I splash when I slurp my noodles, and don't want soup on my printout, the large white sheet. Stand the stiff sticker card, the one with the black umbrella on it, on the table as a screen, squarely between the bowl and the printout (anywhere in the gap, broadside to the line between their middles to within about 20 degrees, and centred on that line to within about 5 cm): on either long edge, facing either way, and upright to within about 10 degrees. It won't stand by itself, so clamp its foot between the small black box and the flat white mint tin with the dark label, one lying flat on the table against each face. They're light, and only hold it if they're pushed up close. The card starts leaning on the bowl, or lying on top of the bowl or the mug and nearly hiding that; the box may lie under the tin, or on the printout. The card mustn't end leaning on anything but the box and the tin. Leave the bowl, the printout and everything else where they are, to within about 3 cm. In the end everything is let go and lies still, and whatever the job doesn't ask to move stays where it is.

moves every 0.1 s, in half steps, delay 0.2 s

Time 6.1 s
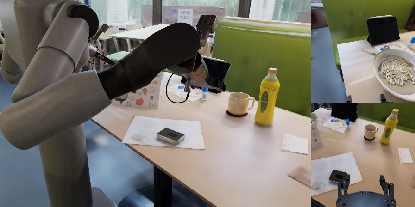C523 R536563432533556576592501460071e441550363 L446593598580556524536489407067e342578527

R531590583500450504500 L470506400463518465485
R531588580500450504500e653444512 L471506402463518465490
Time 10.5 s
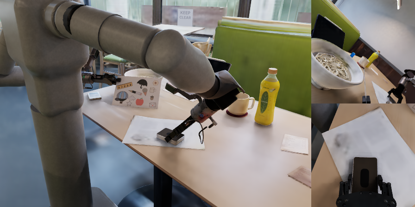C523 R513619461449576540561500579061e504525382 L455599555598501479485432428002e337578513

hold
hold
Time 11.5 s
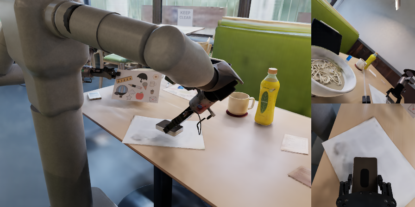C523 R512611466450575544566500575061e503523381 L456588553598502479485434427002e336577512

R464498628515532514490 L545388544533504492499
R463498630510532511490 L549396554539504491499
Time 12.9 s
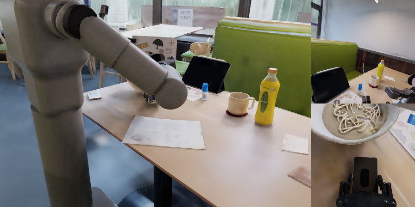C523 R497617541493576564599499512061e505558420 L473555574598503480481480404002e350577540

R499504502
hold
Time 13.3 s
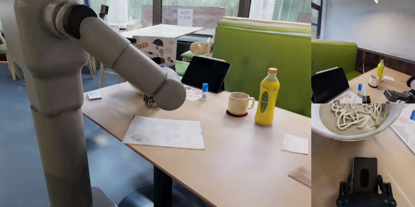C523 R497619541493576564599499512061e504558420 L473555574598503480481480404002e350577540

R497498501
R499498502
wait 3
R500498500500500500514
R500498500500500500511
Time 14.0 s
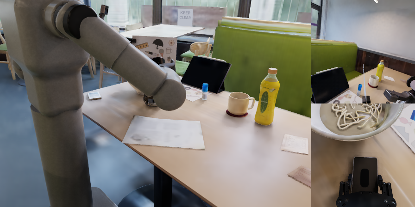C523 R496619541493576564599500512061e504558420 L473554574598503480481480404002e350577540

R500486500500500500509
R500474500
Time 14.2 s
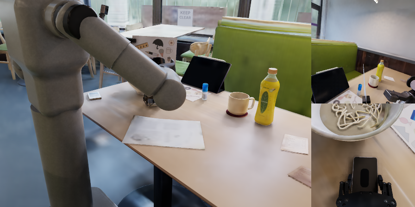C523 R496619541492576564599500512065e504558420 L473554574598503480481480404002e350577540

R482452503499496502500
R466438502500492504500
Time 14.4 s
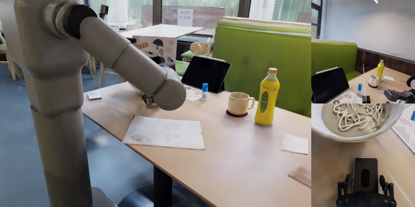C523 R496617541492576564599501512070e505558420 L473554574598503480481480404002e350577540

R419454509504482509500
R384480513503476514500
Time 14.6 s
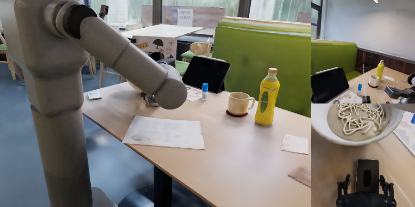C523 R493613541490576564599502514070e505557421 L473554574598503480481480404002e350577540

R362496511502474515500
R360498510503476514500
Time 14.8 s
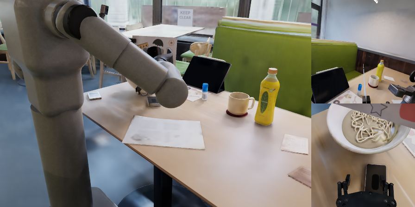C523 R485608542483575564598505520070e505557422 L473554574598503480481480404002e350577540

R361500508504482509500
R360498510505486503500
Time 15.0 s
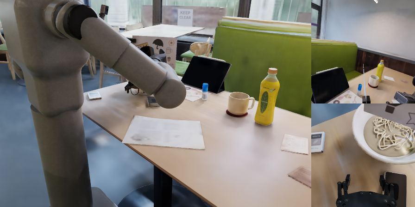C523 R471608544474573563595510529070e504559425 L473554574598503480481480404002e350577540

R358498509508492495500
R358498509508498491500
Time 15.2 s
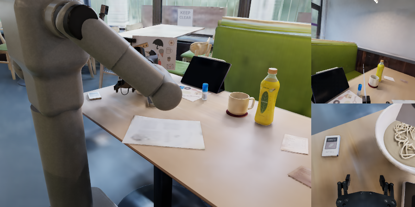C523 R458607545469571563593511534070e501563428 L473554574598503480481480404002e350577540

R368498505507500493500
R382498505507498493500
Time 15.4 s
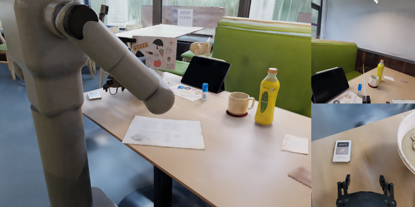C523 R446607547471570565593507535070e495568432 L473554574598503480481480404002e350577540

R419500502503500495500
R444500499501500498500
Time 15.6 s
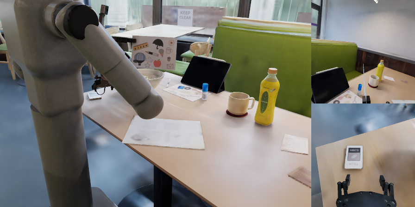C523 R434607548473570567594503535070e488573436 L473554574598503480481480404002e350577540

R477500500e494502510
R489502498e506496506
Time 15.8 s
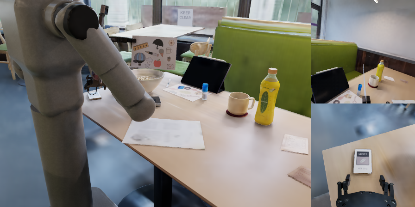C523 R427606548475569568594501535070e483576438 L473554574598503480481480404002e350577540

hold
R504504498
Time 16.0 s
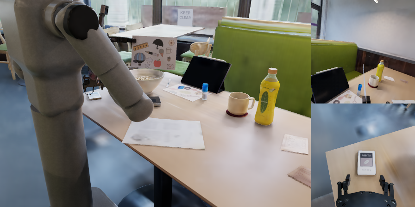C523 R424606548474569568594501535070e482576439 L473554574598503480481480404002e350577540

R504504498
R501504498
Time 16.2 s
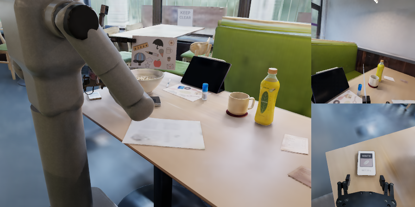C523 R424606548474569568594501535070e483576439 L473554574598503480481480404002e350577540

hold
hold
hold
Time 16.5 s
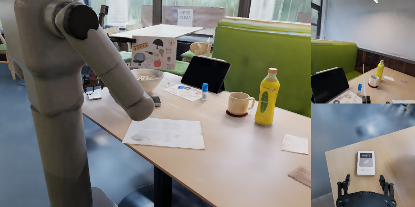C523 R424606548475569568594500535070e483576439 L473554574598503480481480404002e350577540

hold
R499508509
R496516518
R489532540
R484546556e496488552
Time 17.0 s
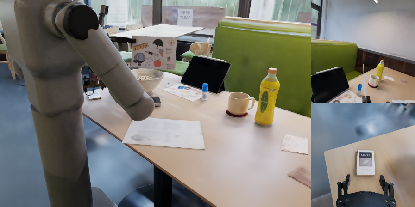C523 R425608549475569568594500534070e482576440 L473554574598503480481480404002e350577540

R486548550e497488547
R490542536
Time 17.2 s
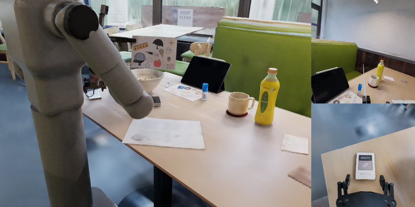C523 R423611554475569568594501534070e482575443 L473554574598503480481480404002e350577540

R491534523
R492526516
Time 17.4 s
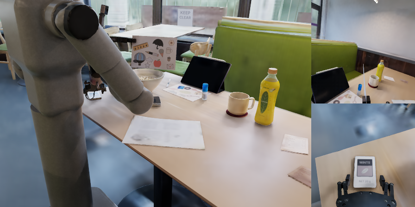C523 R422616558475569568594501534070e481574448 L473554574598503480481480404002e350577540

R496512510501498498474
R497502505501498498474
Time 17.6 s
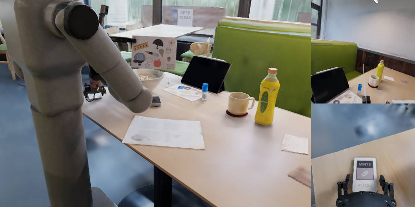C523 R422620560475569568594501534070e481574449 L473554574598503480481480404002e350577540

R498498503500498500482
R497498501500500500487
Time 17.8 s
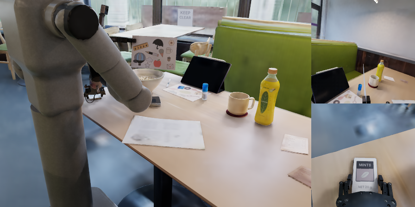C523 R421621561475569567594500535061e480574450 L473554574598503480481480404002e350577540

R499498502502500501487
R497498501502500501487
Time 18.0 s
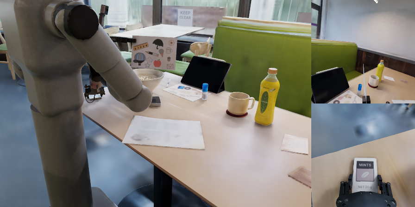C523 R421621561475569567594500535058e480574450 L473554574598503480481480404002e350577540

hold
hold
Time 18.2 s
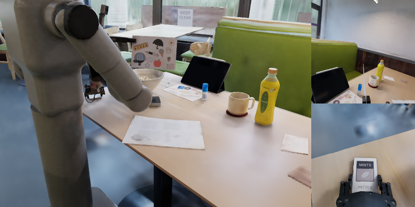C523 R421621561475569568594500535058e480574450 L473554574598503480481480404002e350577540

hold
hold
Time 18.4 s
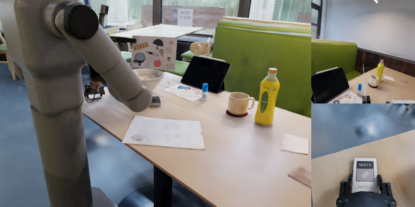C523 R421621561475569568594500535058e480574450 L474554574598503480481480404002e350577540

R500486500
R500476500
R513450494
R529430487503502502490
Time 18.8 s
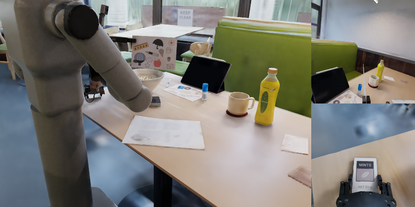C523 R421620561475569568594500535058e480574450 L474554574598503480481480404002e350577540

R568436469512506503490
R597456449517508503490
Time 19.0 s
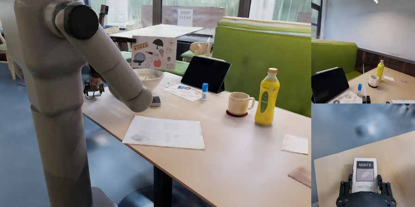C523 R422615559474569567594500535058e482574449 L474554574598503480481480404002e350577540

R615476435514510504490
R612474433516510505490
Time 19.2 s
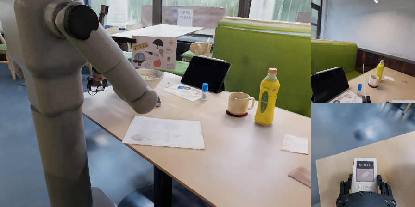C523 R429608556475565572594500533058e487572442 L474554574598503480481480404002e350577540

R615480432512512503490e537468375
R616488430508512502490e523464378
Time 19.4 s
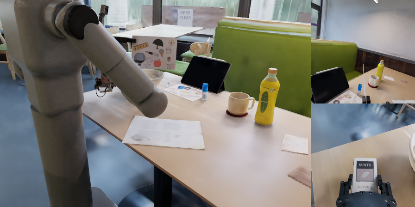C523 R440605550476560576595500530058e493570431 L473554574598503480481480404002e350577540

R615498432502510501490 L499502490501498498499
R617506431498510499490 L501502479501494494499
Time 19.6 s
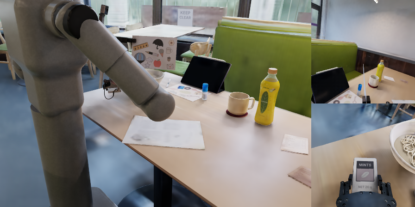C523 R451603543478557579596500527058e497566418 L473554574598503480481480404002e350577540

R616512433494512499490 L502506454505486484499
R615520432488512497490e505454428 L501508433507480476499
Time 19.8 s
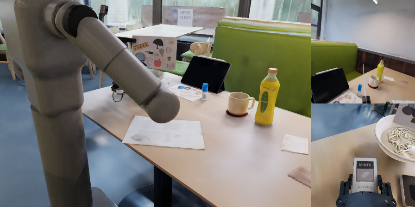C523 R463604536480556580597500524058e500561408 L474554573598502481481481404002e350578538

R612524433485510498490e500458439 L500532404508478479499
R615530432483510497490 L502550391509474485499
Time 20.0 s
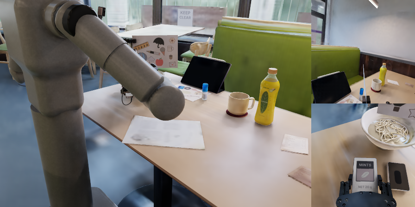C523 R474605529484559579598500520058e501555400 L474554569599495487486486402002e348580531

R609536438484510495490 L502574391508478502499
R599538446486510496490 L502590401505482515499
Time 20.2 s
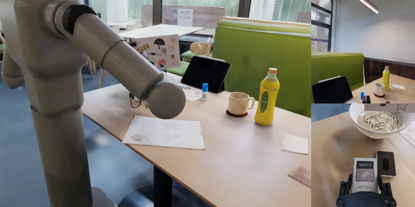C523 R484608523486563576599501517058e501551395 L475558560599488496495492400002e345581518

R558542470492506498490 L501586411506484518499
R525546490e488518500 L502580412505488519499
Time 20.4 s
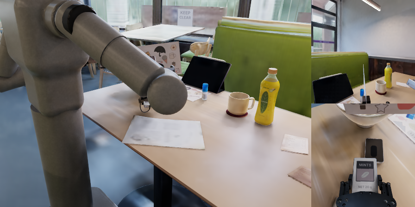C523 R494612516489568573599500514058e502547391 L475565549600491503503496400002e342580507

R500538500e488524504 L504558418502494513499
R497528501 L506540422
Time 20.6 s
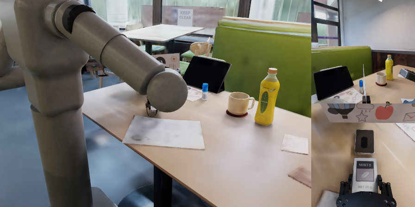C523 R500616514492569572599499512058e502547390 L475574541600497509509500400002e339577500

R501510503 L504526444
R497504501 L502518462e489494498
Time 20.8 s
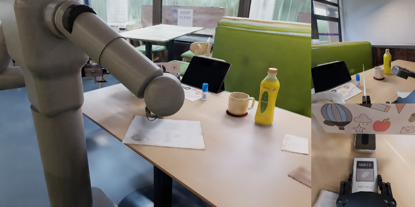C523 R500619514492569572599499512058e500549391 L476579533599500510510501401002e337575495

L501508484e490496508
L500506493
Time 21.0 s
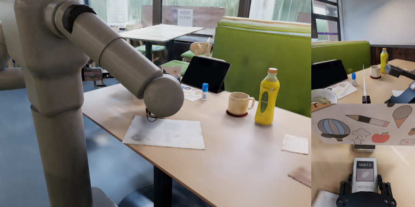C523 R500620514492569572599499512058e500549391 L476581528599500510510500401002e337575493

hold
hold
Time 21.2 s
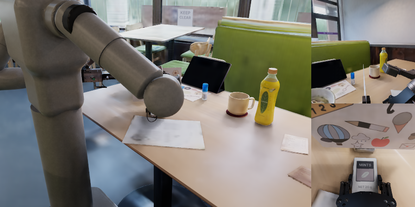C523 R500620514492569571599500512058e500549391 L476582526599501510510500401002e336574494

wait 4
L499504497
L499510497
L500510496
